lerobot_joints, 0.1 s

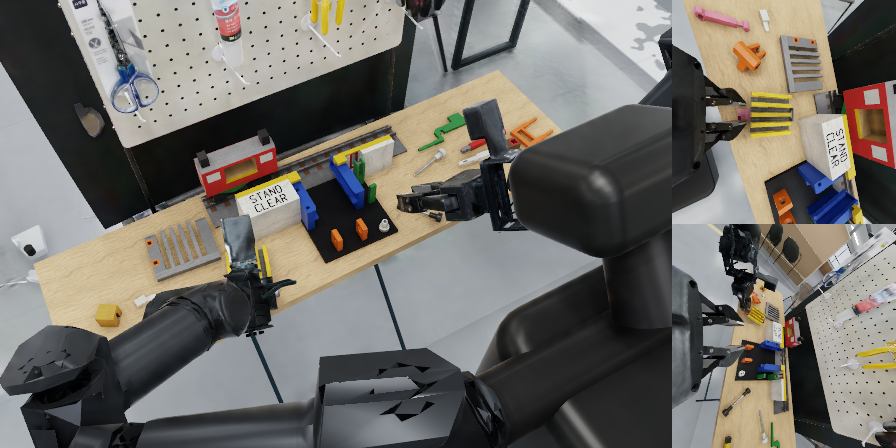R joints -88 -52 120 -146 -107 -20 -57, 358 -19 348, 66 47 -59, 30 -88 -36, 33. L joints -70 63 -107 -109 104 20 36, 426 246 134, 47 -11 -88, -24 -97 0, 24. Camera -75 335 1080, 50 -26 -83, -45 -89 0
{"right_j1.pos": -88.4, "right_j2.pos": -52.4, "right_j3.pos": 120.1, "right_j4.pos": -146.1, "right_j5.pos": -107.0, "right_j6.pos": -20.4, "right_j7.pos": -57.1, "right_grip.pos": 31, "left_j1.pos": -69.8, "left_j2.pos": 63.3, "left_j3.pos": -107.0, "left_j4.pos": -109.2, "left_j5.pos": 103.8, "left_j6.pos": 20.3, "left_j7.pos": 36.4, "left_grip.pos": 23}

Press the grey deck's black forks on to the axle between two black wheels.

{"right_j1.pos": -88.4, "right_j2.pos": -52.4, "right_j3.pos": 120.1, "right_j4.pos": -146.1, "right_j5.pos": -107.0, "right_j6.pos": -20.4, "right_j7.pos": -57.1, "right_grip.pos": 32, "left_j1.pos": -69.5, "left_j2.pos": 62.1, "left_j3.pos": -107.2, "left_j4.pos": -107.8, "left_j5.pos": 103.5, "left_j6.pos": 20.2, "left_j7.pos": 36.0, "left_grip.pos": 23}
